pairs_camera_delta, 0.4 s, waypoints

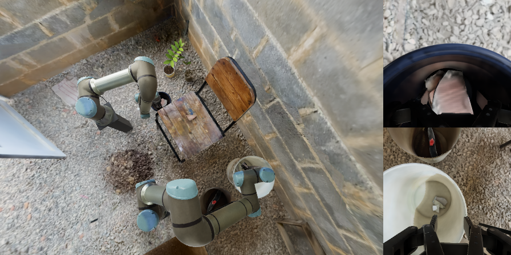R 377 296 1120, -2 18 98, -69 -71 12, 50. L -323 -231 1623, -4 15 99, -49 -87 11, 86. Camera 1620, -1 -19 -98

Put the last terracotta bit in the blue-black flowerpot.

R: position x=+0 y=+0 z=+0 rotation rx=+0.1 ry=+0.0 rz=+0.0 grip=+1 | L: position x=+4 y=-79 z=-128 rotation rx=-3.9 ry=+1.5 rz=-10.3 grip=+1
